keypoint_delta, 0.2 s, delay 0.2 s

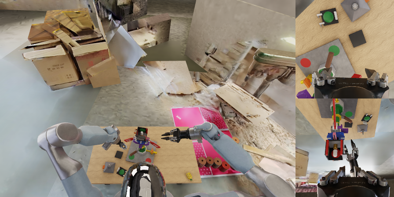R 121 896 476, -85 50 15, -18 -2 -98, 22. L -175 1127 520, 16 97 20, -78 0 62, 82. Camera 1676, 2 74 68, 100 -2 0

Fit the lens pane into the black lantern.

R500500500501501504499500495 L483545491481501495506500515
